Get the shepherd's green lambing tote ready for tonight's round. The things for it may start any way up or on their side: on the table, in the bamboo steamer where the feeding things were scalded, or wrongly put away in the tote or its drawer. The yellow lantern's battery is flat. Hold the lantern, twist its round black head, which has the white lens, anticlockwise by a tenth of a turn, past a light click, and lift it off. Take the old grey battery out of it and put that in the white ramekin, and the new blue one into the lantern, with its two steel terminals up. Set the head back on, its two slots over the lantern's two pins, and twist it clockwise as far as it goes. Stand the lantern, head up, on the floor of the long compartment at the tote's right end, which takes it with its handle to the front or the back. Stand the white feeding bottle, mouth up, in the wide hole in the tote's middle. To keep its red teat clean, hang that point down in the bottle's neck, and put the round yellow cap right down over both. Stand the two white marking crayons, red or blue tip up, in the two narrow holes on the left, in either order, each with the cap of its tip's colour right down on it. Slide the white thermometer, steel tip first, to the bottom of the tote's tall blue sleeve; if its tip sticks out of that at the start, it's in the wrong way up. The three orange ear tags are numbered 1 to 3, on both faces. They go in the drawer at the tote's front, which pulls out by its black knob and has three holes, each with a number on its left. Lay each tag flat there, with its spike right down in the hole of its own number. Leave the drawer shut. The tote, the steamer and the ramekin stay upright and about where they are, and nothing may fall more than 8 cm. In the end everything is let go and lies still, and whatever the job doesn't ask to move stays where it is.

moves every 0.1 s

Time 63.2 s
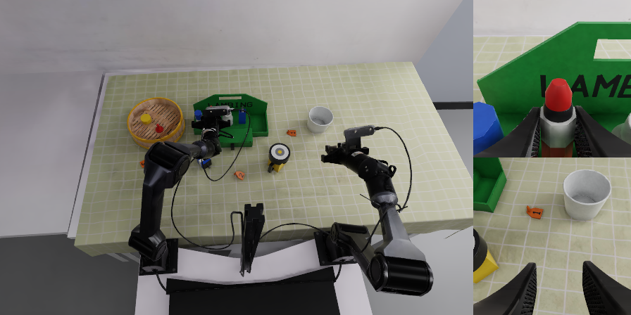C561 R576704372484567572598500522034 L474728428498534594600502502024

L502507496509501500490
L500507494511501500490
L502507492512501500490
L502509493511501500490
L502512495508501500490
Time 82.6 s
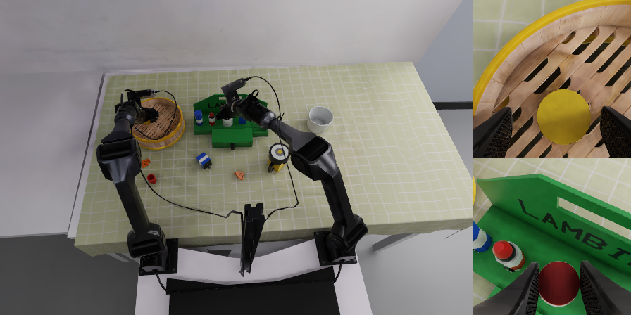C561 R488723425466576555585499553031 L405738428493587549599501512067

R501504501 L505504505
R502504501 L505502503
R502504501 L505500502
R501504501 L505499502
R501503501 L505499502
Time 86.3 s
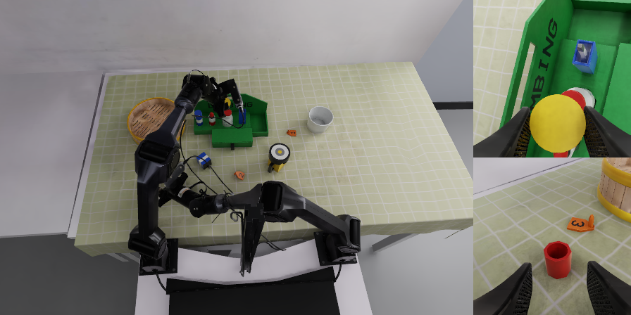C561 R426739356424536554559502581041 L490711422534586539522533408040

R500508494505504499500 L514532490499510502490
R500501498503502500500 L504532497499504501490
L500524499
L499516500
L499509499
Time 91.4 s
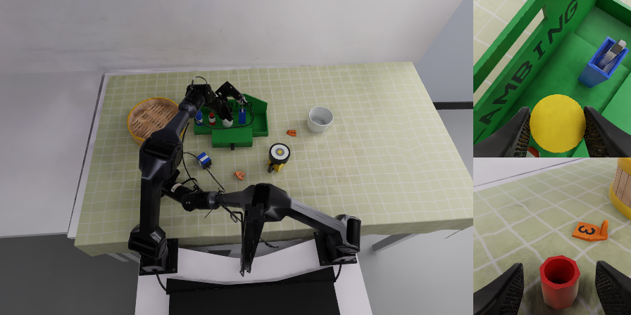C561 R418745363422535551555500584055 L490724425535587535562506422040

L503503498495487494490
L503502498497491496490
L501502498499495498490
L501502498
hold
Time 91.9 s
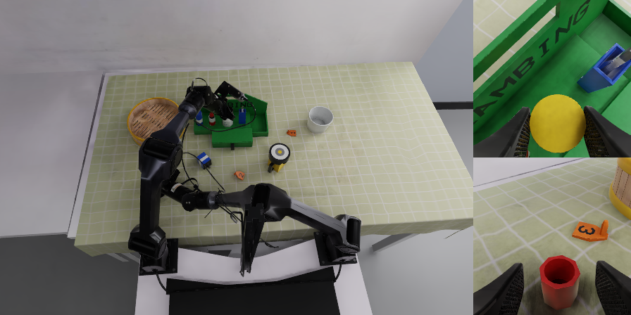C561 R418745363422535551555500584055 L491725424536586536570501428040

hold
hold
hold
R500500500501500500460 L501501499500500501514
R500500500501500500460 L501501499500500501511
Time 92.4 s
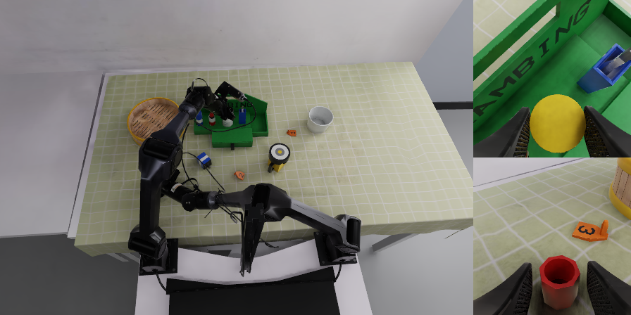C561 R418745363422535551555500584034 L491725424536586536570501429045

R500500500500500500460 L501500500500500501510
R500500500500500500473 L500499501
R500500500501500500473
R500500500501500500473 L501498501
L498492499
L496486497
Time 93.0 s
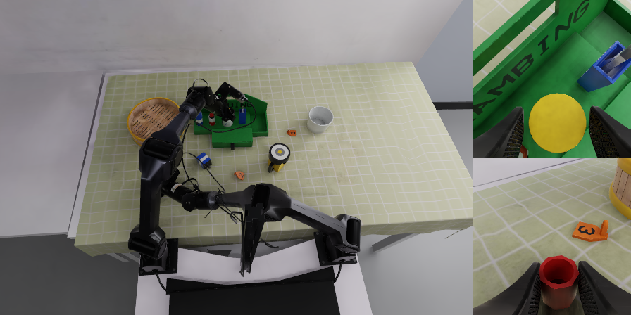C561 R418745363422535551555500584028 L491725424535587536570501429049

R500491500 L491470492
R500482500 L486454488
R510466507496503501490 L486438475495496490500
R520451514490505502490 L489430464491492480500
R542455528480511505490 L494429454487489472500
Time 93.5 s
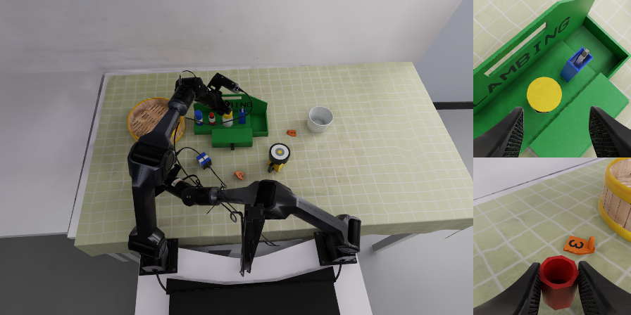C561 R421735365423537552558503582028 L488706416543584534573490432049

R561465540473516507490 L500432448485489468500
R577480541468520509490 L503435447485491467500
R584489536466521510490 L504436447486492467500
R586492524466522512490 L504443454488494472500
R587492515466522513490 L504450460490496476500
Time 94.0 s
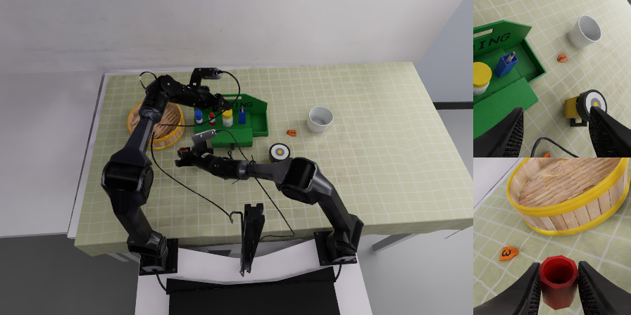C561 R452726381435552555575539553028 L489680398570565530569450447049

R579489509465524518490 L502464471493498483500
R570486508463526522490 L501475478495499487500
R552481508462526527490 L500486487497500493500
R539476509463525531490 L500492492498500496500
R528472509464524533490 L499495494
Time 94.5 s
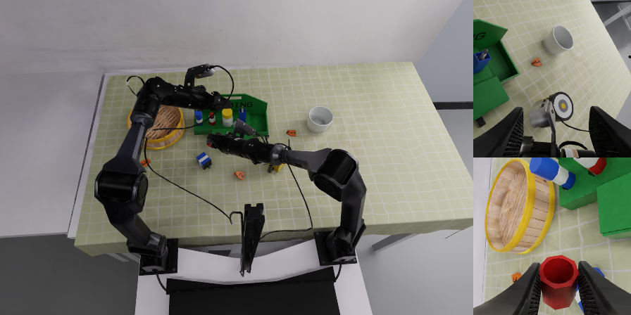C561 R475718387438558552570572503028 L490673393577557529563440451049

R524469508464523535490 L499496495
R523466507463522535490 L499496495
R522464506463521536490 L499496495
R523462504463520535490 L500496496
R524460503464518535490 L500498497
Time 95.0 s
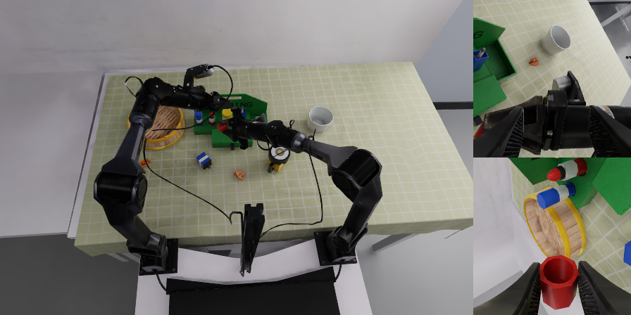C561 R486702394428551548518580443028 L490672392578556528562439452049

R525458501464518537490
R525456500464517537490
R522459497467514534490
R520463496470511531490
R514473494478507523490
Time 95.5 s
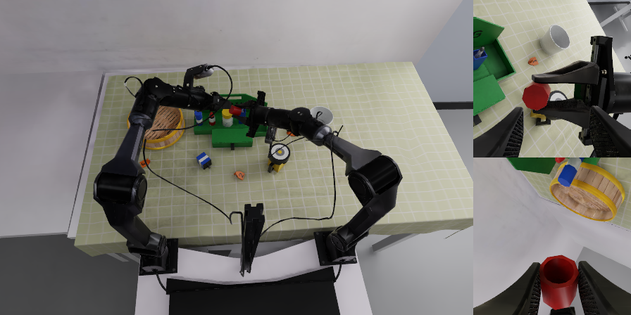C561 R496686397420538547472546416028 L490672391578556528562438452049

R509480494484504517490
R503489494490501510490
R500494494494499506490
R499497494496499504490
R499497495498499503490
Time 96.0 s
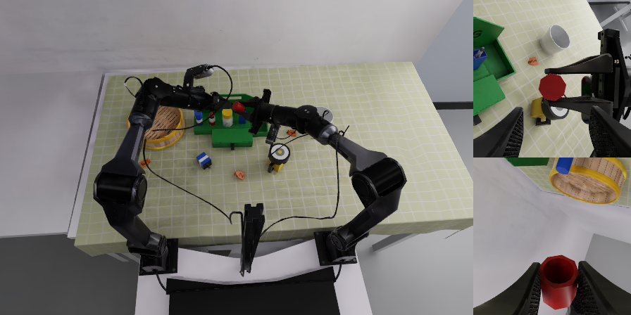C561 R498683397419535546466536413028 L490672391578556528562438452049

R499497495498499503490
R499497495498499502490
R499497496
R499499497
hold
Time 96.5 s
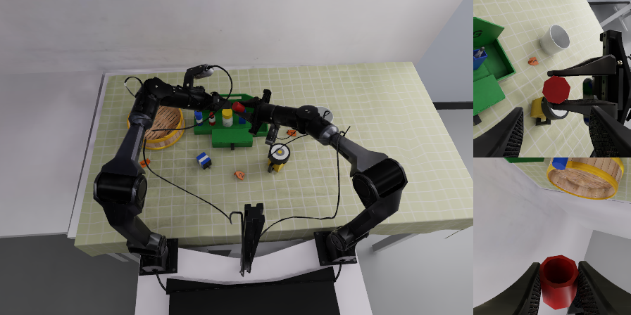C561 R498682395418534545466533412028 L490672391578556528562438452049

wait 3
L504502502500501500500
L509505503
L512507505
L515510507501501499500
L516512509
L517513510
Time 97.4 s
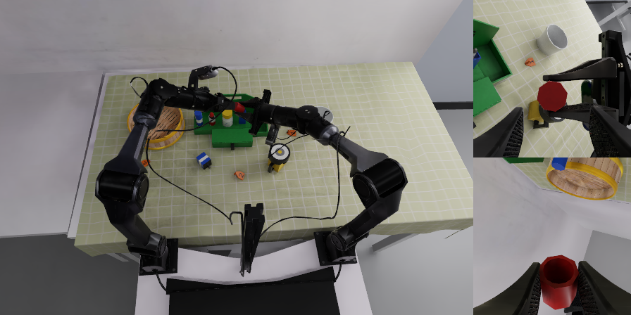C561 R498682395418534545466533412028 L493674392579556527561438451049

L517513510
L517513509
L515513509
L514512508
L510509507
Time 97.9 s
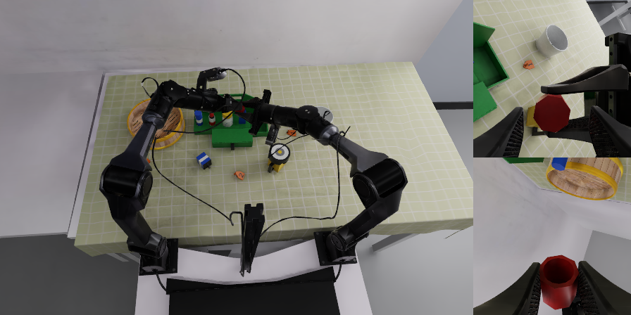C561 R498682395418535545466533412028 L498677394579555527561438451049

L506507506
L504505505
L503504504
L503504504
L503504504
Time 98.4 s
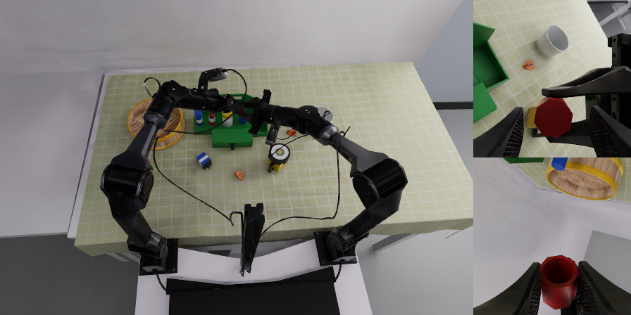C561 R498682395418535545466533412028 L499678395579556527561438451049

L503503504
L502502502
hold
hold
hold
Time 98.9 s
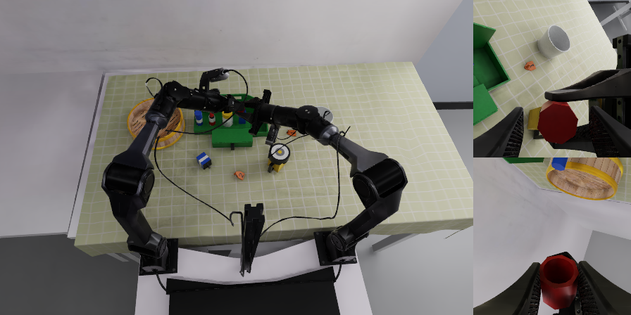C561 R498682395418535545466533412028 L500679395578556527561438451049

L500499500500500500460
L500499500500500500460
L500499500500500500463
L500499500500500500473
L500499500500500500473
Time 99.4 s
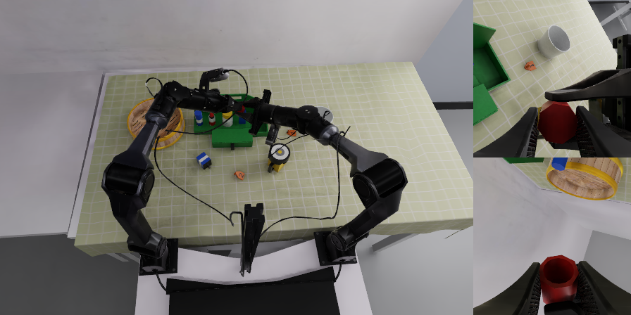C561 R498682395418534545466533412028 L500679395578556528561438451028

L500499500500500500473
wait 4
R500500500500500500514
R500500500500500500510
R500500500500500500508
hold
hold
hold
R506498497
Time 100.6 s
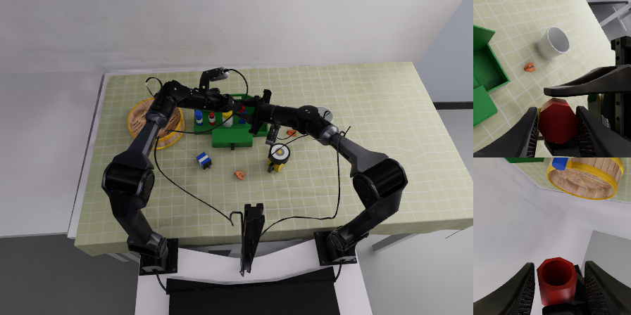C561 R498682395418534545466534412037 L500679396578555528561438450028

R512496493
R526490485
R538485479
R548492480510498489500 L498508503499500503490
R553502484521496479500 L496514507498500507490
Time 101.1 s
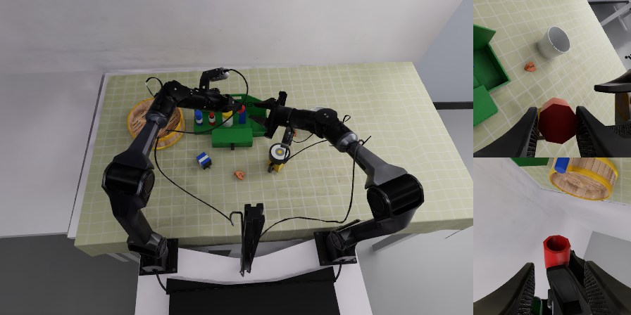C561 R511678389419536547468540414037 L500680396578556528562439451028

R553513490529494469500 L490530517497499515490
R551519494532492464500 L485542526496498522490
R548521495532490462500 L476554535495495530490
R548521494532490461500 L468560541495492534490
R548521493530489459500 L460558545497489536490
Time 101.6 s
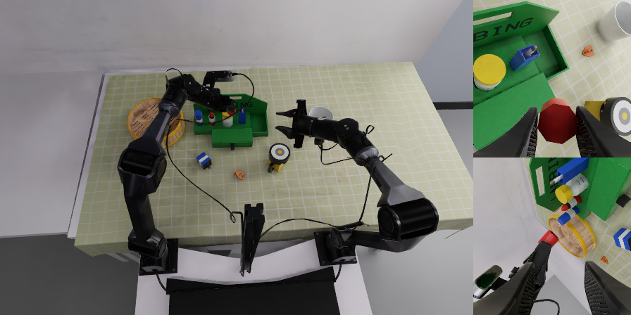C561 R531685385432549555506579439037 L492699408552581526582461458028

R548520493529488458500 L456554547499487536490
R549519493527488458500 L458542543501487531490
R549519493526487457500 L461532537503487527490
R549519491524486456500 L470519526503490519490
R548518490523485455500 L479511518503492514490
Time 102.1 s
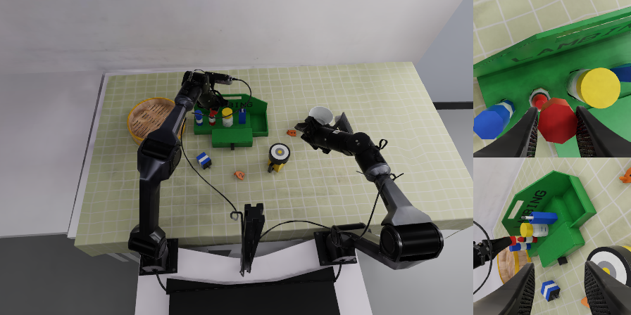C561 R550694381451560564560576475037 L477716423514594531596495471028

R548517488520484454500 L488503510502496507490
R547517487519484454500 L494499505502498504490
R546516486516484454500 L497498502
R545515486514483454500 L498498501
R539512487511485460500 L499497501
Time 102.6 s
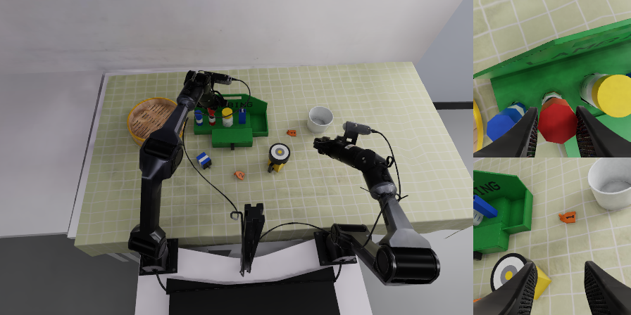C561 R566701375471566569593536505037 L475717425509594532596499473028

R534510489508486464500 L499497501
R525506493506490474500 L499498501
R518503496505494481500 L499498501
R511501500503497489500 L500498501
R507499502503499495500 L500498501
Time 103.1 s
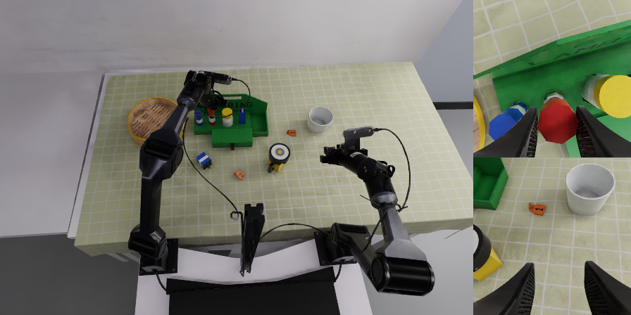C561 R575705371483569571598502521037 L475717425508594533596500474028

R505498503502500497500
R504498503
R503497503
R503497503
R502498503
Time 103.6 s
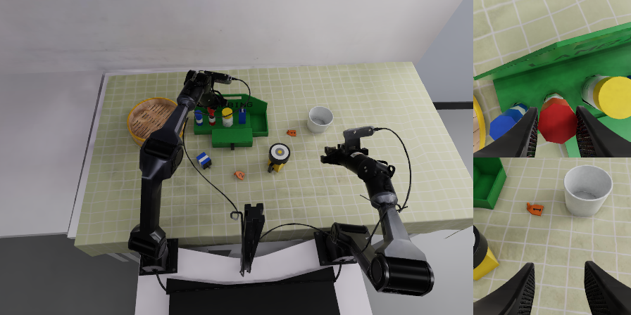C561 R576704371484568572598500521037 L475716425509594533596500474028

R502498502
hold
hold
hold
L500503499501500499490
L499506499
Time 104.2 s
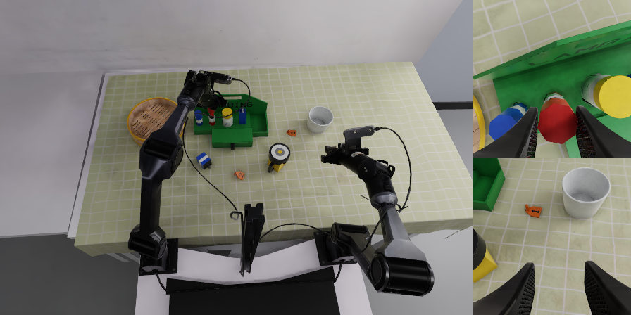C561 R576704371485568572598499521037 L475717424508594533596500474028

L500506500502500499490
L500504502503500499490
L500503503503500499490
L500503502503500499490
L500504502
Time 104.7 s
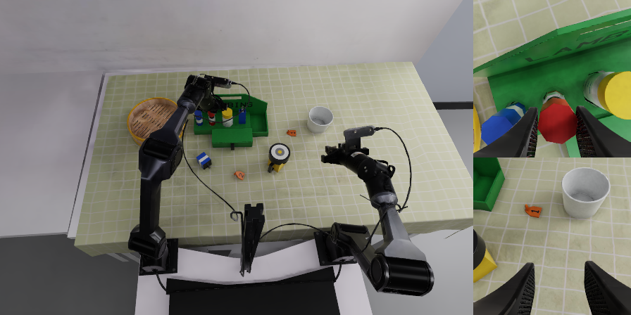C561 R576704371485568572598499521037 L475721424509594533596500473028

L500504502
L500504503
L500504503
L500505502
L500505502
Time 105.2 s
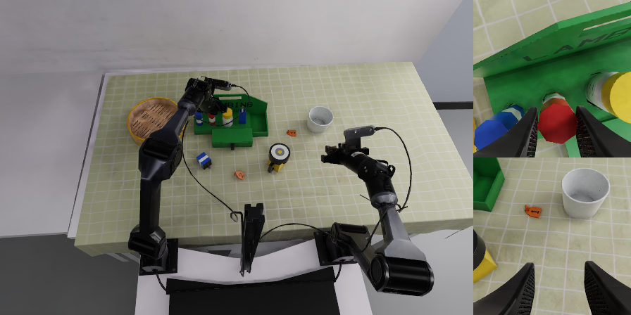C561 R576704372485567572598499521037 L475724424509594533596500473028

L500506502
L500506502
L500506502
L500504502
L500502502
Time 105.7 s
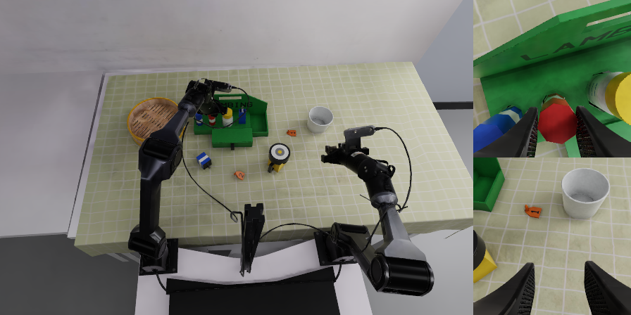C561 R576704372485567572598499521037 L475726424509594534596500473028

L500501502
hold
hold
hold
hold
hold
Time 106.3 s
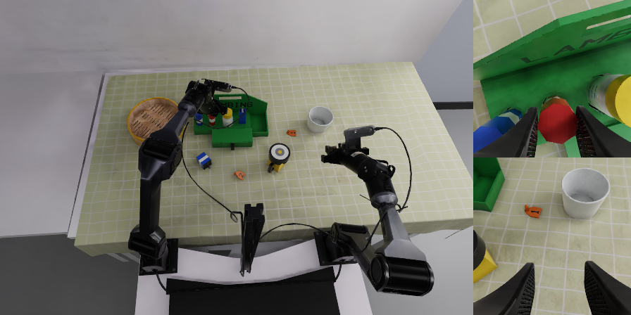C561 R576704372485567572598499521037 L475726425509593535596500474028

hold
L500501500500499500514
L500501500500499500510
L500501500500500500508
hold
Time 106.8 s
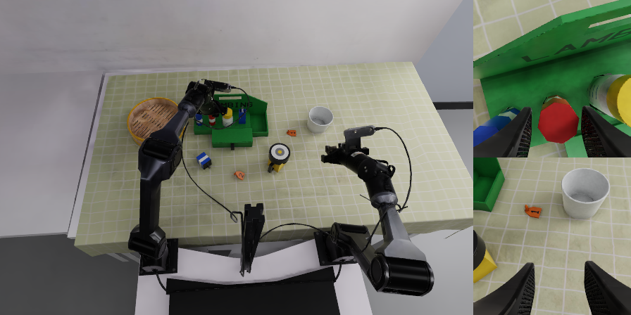C561 R576704372485567572598499521037 L475726425509593535597500474037

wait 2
L499491497
L498483494
L498468487501498501500
L498456481501495502500
L514465484510486505500
L528479489518478507500
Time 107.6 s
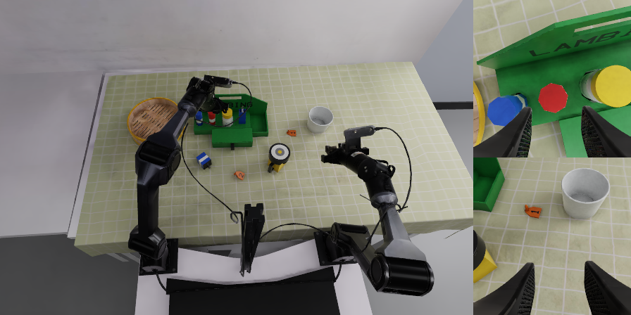C561 R576704372485567572598499521037 L476715421502591541598506482037

L548488492527479502500
L561489493532483497500
L562485492530491491500
L559482491526497488500
L542485493518500489500
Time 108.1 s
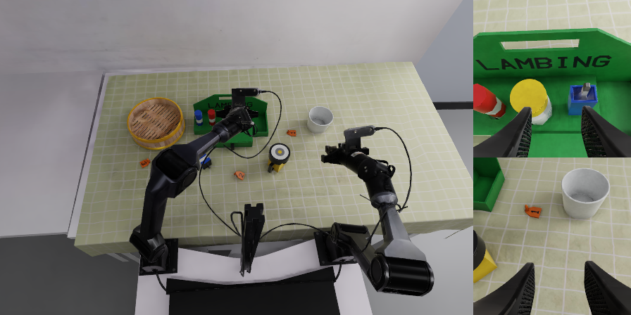C561 R576704372485567572598499521037 L500713417496570571600506500037

L528488494512500492500
L512491497506499495500
L504493499503499498500
L500494500
L499495500
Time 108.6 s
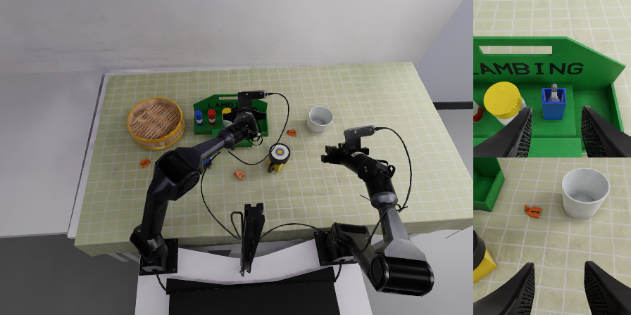C561 R576704372485567572598499521037 L505711416499565576600501500037

L499495500
L499495500
L499495500
L499496500
L499498500
hold
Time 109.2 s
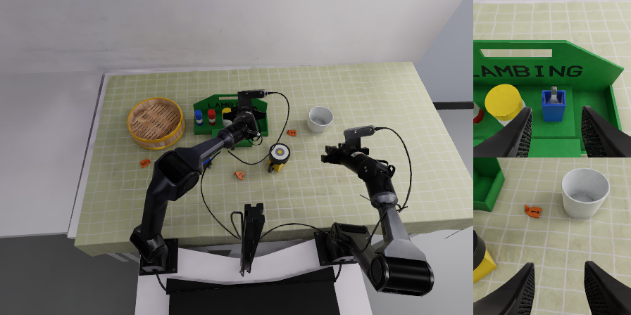C561 R576704372485567572598499521037 L505710416499565576600501500037

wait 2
L498504505
L498507510
L498511516501500500500
L498516521
L498520522
L499520522
